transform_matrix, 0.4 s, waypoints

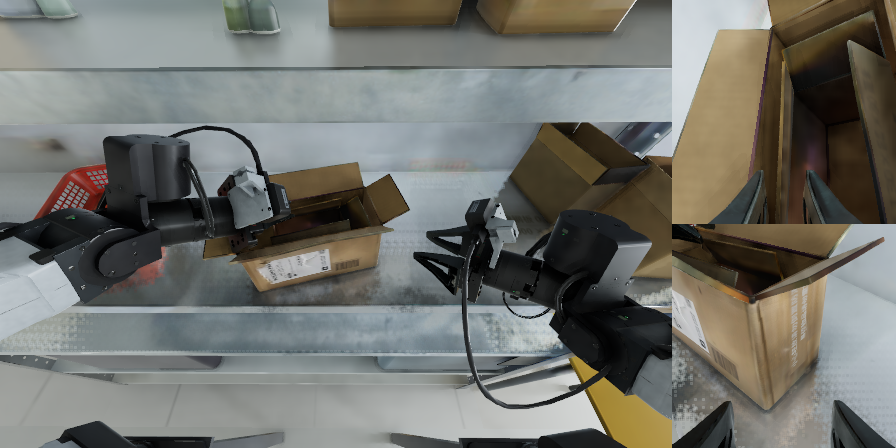R 287 -153 114, 55 79 -27, 82 -58 -2, 49. L 338 87 149, 53 -71 -46, -82 -29 -50, 21. Camera 58 -4 465, 62 1 -78, 0 -100 -1
right matrix: 0.168 0.817 0.551 0.287 0.211 -0.576 0.790 -0.153 0.963 -0.017 -0.269 0.114; gripper: 0.049
left matrix: -0.227 -0.816 0.532 0.338 -0.641 -0.285 -0.712 0.087 0.733 -0.503 -0.458 0.149; gripper: 0.021

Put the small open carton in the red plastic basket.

right matrix: 0.168 0.817 0.551 0.288 0.211 -0.576 0.790 -0.153 0.963 -0.016 -0.269 0.114
left matrix: -0.189 -0.820 0.540 0.351 -0.690 -0.281 -0.667 0.083 0.699 -0.499 -0.513 0.142; gripper: 0.022
